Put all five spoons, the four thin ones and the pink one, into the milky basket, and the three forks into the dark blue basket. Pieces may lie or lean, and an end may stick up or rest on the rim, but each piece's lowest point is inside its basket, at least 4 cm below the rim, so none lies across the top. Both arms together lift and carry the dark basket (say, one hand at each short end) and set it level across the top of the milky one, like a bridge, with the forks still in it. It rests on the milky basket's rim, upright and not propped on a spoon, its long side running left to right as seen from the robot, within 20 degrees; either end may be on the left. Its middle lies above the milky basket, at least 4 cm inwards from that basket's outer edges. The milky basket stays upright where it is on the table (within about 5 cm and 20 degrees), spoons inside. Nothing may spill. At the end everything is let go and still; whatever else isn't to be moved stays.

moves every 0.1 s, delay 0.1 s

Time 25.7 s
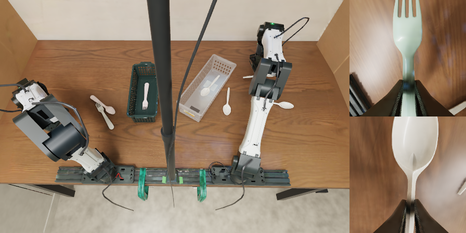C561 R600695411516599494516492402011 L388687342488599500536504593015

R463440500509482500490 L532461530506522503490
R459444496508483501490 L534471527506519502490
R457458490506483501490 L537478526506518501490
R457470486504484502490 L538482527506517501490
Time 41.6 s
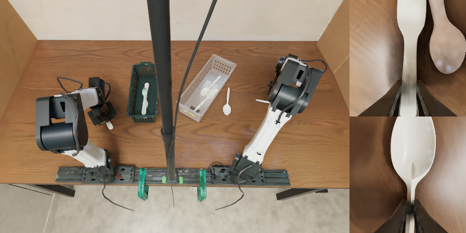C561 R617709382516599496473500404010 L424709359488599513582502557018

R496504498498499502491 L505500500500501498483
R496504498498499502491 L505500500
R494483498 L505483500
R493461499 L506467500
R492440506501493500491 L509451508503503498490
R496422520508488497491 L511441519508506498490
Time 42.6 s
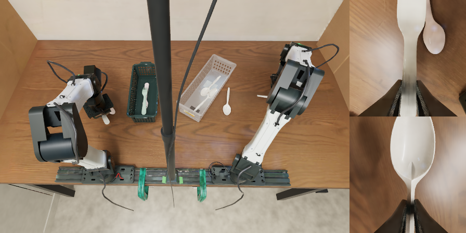C561 R612692379513598488484490402010 L425693358488599508584506554018

R464441526511474498491 L527455521507516497490
R463450523510477499491 L527462518506515496490
R461460520509478500491 L531469517505515496490
R458466520509479500491 L535474519505514496490
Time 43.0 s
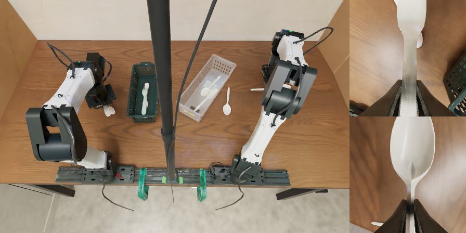C561 R601682384515599492507491401010 L431681362489599511590505544018

R456469519509479501491 L538479518503514496490
R453471518508479501491 L539484517502514496490
R453473517508479502491 L540487517502513496490
R453474517508479502491 L539489516502512496490
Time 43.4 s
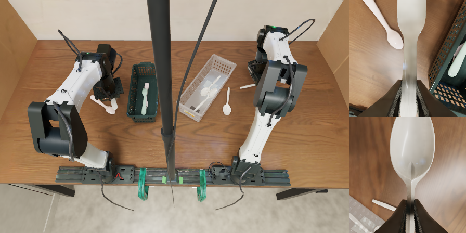C561 R587681389517599496529492405010 L441676368491599514595504529018

R453474517508479502491 L539492516501512496490
R452474518508479503491 L539494516501511496490
R453474518508480503491 L539495515501511496490
R452475519508480503491 L539497514501511496490
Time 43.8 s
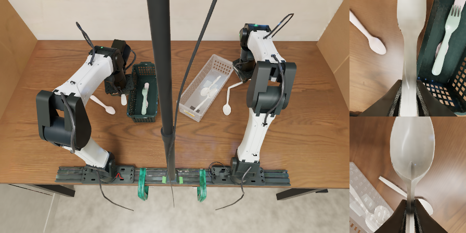C561 R575680392517599500545492411010 L450676373492599514598505520018

R452478518507479503491 L538498514501511495490
R452481517505479504491 L537499514502511495490
R452488517504479504491 L533504513502511495490
R451492517503479504491 L531508511502510495490
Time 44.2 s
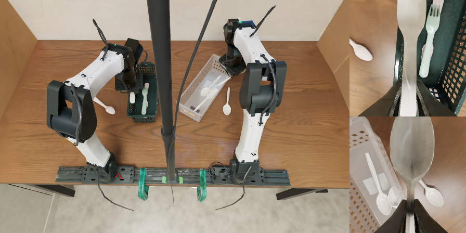C561 R561678397516599506561495421010 L458679376493599514599505511018

R451494516503479504491 L528511509501510495490
R456502514503479504491 L523514504500509496490
R462511512504480504491 L518517500499507496490
R473509510503484504491 L514514495498506496490
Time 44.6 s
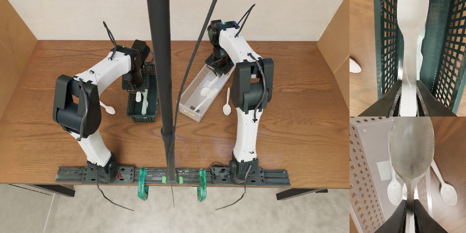C561 R548682402513599511577497436010 L463684381495598518600504506018

R483515501500489503491 L512519493498505496490
R489519500500493503491 L513524494498505496490
R490525499500495503491 L512527493497505496490
R490524499500496503491 L512526492497505497490
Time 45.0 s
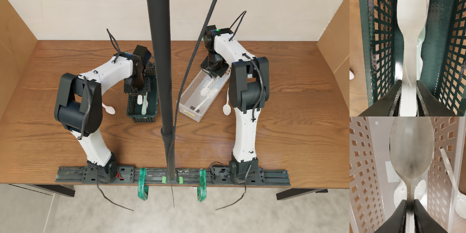C561 R546689402513599511580496440010 L463690381495598518600504505018

R490521499500496503491 L512521492498505496490
R490513499500496503491 L512514493498505496490
R489509500501496503491 L512512493498505496490
R489506501501496504491 L513510494498505496490
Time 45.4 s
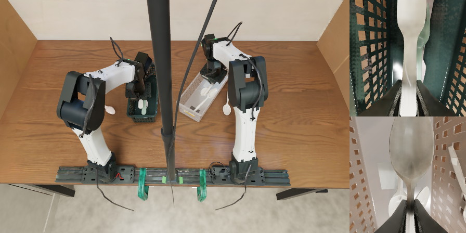C561 R546697402513599510580496440010 L463697381495598518600504505018

R489506501501496503491 L513510494498505496490
R490505501501496503491 L513509494498505496490
R490504501501496503491 L513508494498505496490
R490503501501496503491 L512508494498505496490
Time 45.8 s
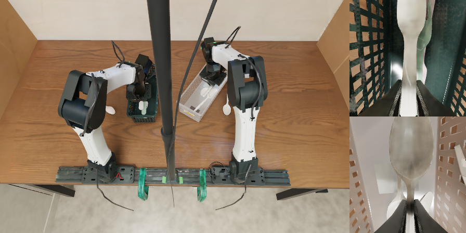C561 R546701401513599511580496441010 L463700381495598518600504505018

R490503502501496503491 L513508494498505496490
R489502502501496503491 L513507494498505496490
R489499501500496503491 L513504494498505496490
R490496501501496503491 L513502494498505496490
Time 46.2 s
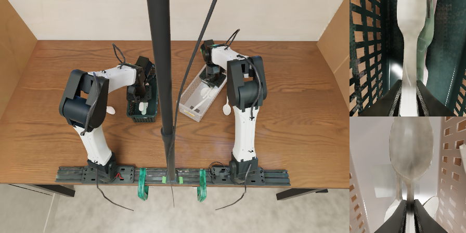C561 R546704401513599511580496441010 L463702380495598518600504505018

R489495502501496503491 L513501494498505496490
R489494502501496503491 L513501494498505496490
R489493503501496504491 L513501494498505496490
R489493503501496504491 L513501494498505496490
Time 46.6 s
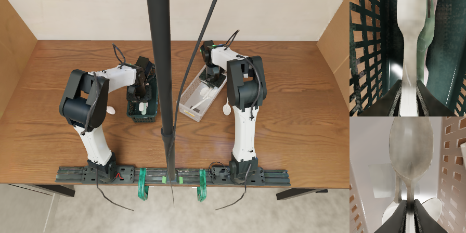C561 R546704401513599510580496441010 L463702380495598518600504505018

R489493503501496503491 L513501494498505496490
R490493503502496503491 L511501495498504496490
R490493503502496503491 L507500497499502497490
R490493503502496503491 L504500498
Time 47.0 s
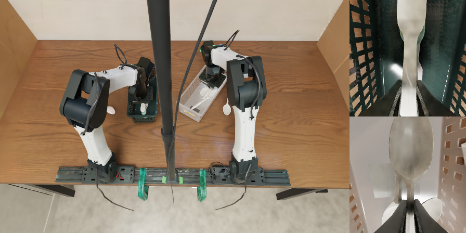C561 R546705401513599510580496441010 L466702379498599516600502502018

R490492503502496503491 L503500498
R490492503502497503491 L502500499
R490492503502497503491 L502500499
R490492503502497503491 L502500499
R490492503502497503491 L502500499
R490492503502496503491 L502500499
R491492503502497503491 L502500499
R493492503502497503491
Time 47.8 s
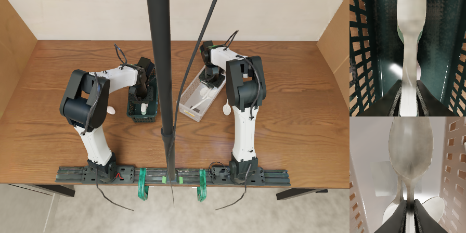C561 R545705401512599510581496442010 L466703379498599516600501501018

R494492504502498503491
R495492504502498502491
R495492504502498502491
R496492504502499502491
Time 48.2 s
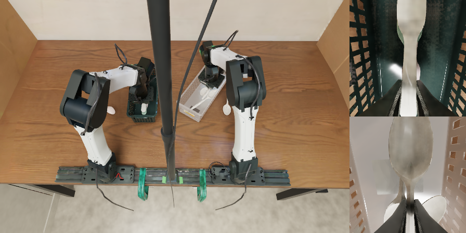C561 R544705401511599510582496442010 L466703379498599517600501501018

R496492504502499502491
R496492504502499502491
R496492504502499502491
R496492504502499502491
R496492504
R497492504
R497492505
R498492505
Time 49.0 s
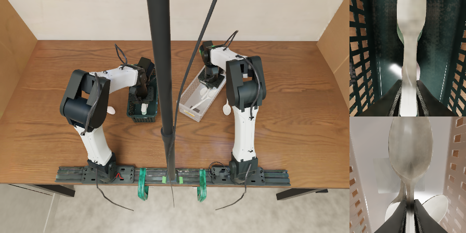C561 R544705401510599510582497443010 L466703379499599517600501501018

R498492505
R498493504
R498493504
R499494503
R499494502
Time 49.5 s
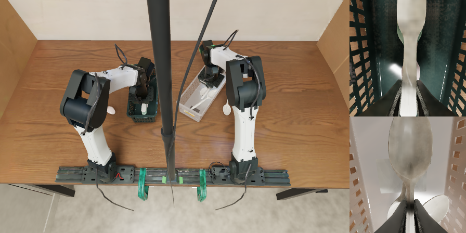C561 R544704401510599510582498443010 L466703379499599516600501501018

R499494502
R499494502502499500518 L500499500500500500515
R499494502502499500518 L500499500500500500515
R499494502501499500514 L499499500500500500512
R499494502 L499497503
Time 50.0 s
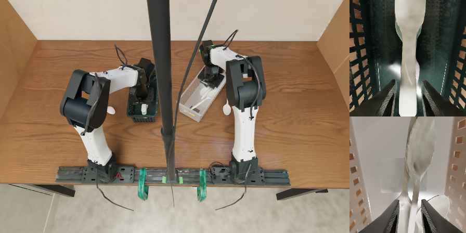C561 R544704401510599510582498443026 L467703378499599515600500501031

R499494503 L498497504
R499495503 L498497504
R499480503 L498476504
R500465502 L498455505
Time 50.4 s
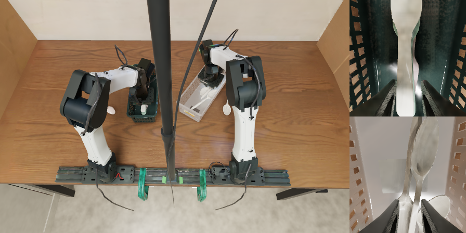C561 R544704401510599510582498443026 L466703377499599513600501501031

R499451504504499502500 L497433513505493500500
R499443506506498503500 L498420522510487499500
R502445504507497504500 L484435521510482499500
R506453502506496505500 L470453520509480500500
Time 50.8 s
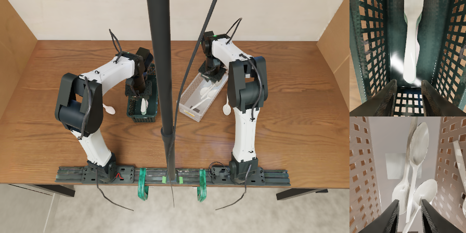C561 R543691401509599510583498445026 L466687375498599510600501506031

R508463497504496505500 L461467516506480501500
R516471493504496505500 L455476516506480502512
R523475489504496505500 L453480516507481502512
R528479483503496504500 L450483514506482502506
